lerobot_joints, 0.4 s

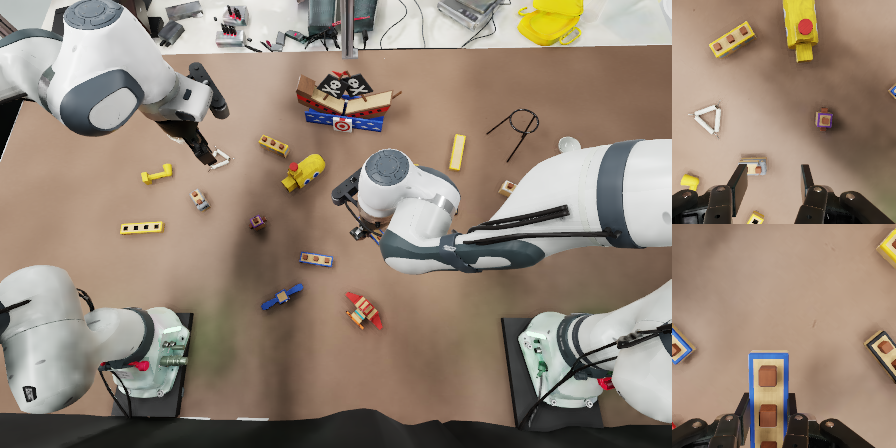R joints 49 13 11 -129 -6 143 23, 270 -58 123, 2 0 -100, 64 -77 1, 32. L joints -62 -21 33 -137 14 119 19, 401 333 293, 1 0 -100, -83 -55 0, 49. Camera 10 0 946, 31 4 -95, 1 -100 -4
{"right_j1.pos": 49.2, "right_j2.pos": 13.2, "right_j3.pos": 11.3, "right_j4.pos": -129.1, "right_j5.pos": -5.8, "right_j6.pos": 142.9, "right_j7.pos": 22.9, "right_grip.pos": 36, "left_j1.pos": -62.2, "left_j2.pos": -21.0, "left_j3.pos": 33.3, "left_j4.pos": -137.2, "left_j5.pos": 13.6, "left_j6.pos": 119.1, "left_j7.pos": 19.0, "left_grip.pos": 55}

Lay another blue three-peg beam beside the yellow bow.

{"right_j1.pos": 46.0, "right_j2.pos": 32.0, "right_j3.pos": 15.9, "right_j4.pos": -99.3, "right_j5.pos": -10.7, "right_j6.pos": 129.9, "right_j7.pos": -10.4, "right_grip.pos": 0, "left_j1.pos": -62.2, "left_j2.pos": -21.0, "left_j3.pos": 33.3, "left_j4.pos": -137.2, "left_j5.pos": 13.6, "left_j6.pos": 119.1, "left_j7.pos": 19.0, "left_grip.pos": 55}
